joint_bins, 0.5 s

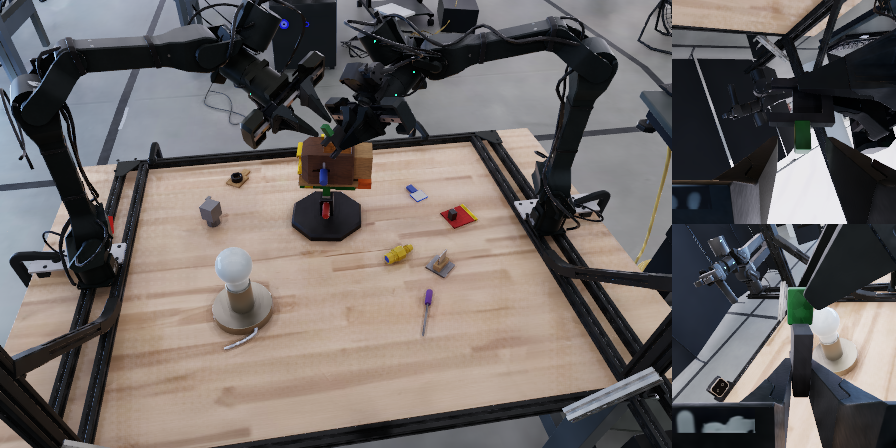R joints -17 94 77 -18 -53 -5, -5 -16 284, -61 71 -34, 78 49 -37, 8. L joints 20 92 85 -29 55 -127, 2 22 323, -63 -70 -34, 61 -71 35, 29. Camera -659 95 726, 72 -11 -69, -15 -99 0

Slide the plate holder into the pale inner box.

128 128 128 128 128 128 0 127 127 124 133 126 125 0
